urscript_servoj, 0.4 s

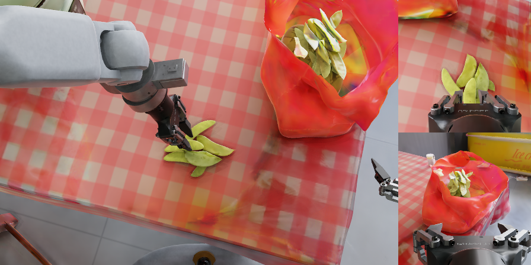R joints -121 73 71 136 21 -33 -38, 300 -338 177, 79 22 -58, 26 -96 -1, 102. L joints 148 65 -66 -93 -75 15 33, 355 32 38, -24 -38 -89, -97 7 23, 30. Camera 96 14 1021, 27 0 -96, 0 -100 0
servoj([-2.1063, 1.2694, 1.2472, 2.3671, 0.3634, -0.5754, -0.6574]) # right
rq_move(0) # right
servoj([2.5873, 1.1421, -1.1508, -1.6210, -1.3080, 0.2648, 0.5689]) # left
rq_move(179) # left

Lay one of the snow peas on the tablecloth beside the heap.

servoj([2.6045, 1.1464, -1.1503, -1.6143, -1.3054, 0.2618, 0.5546]) # left
rq_move(181) # left
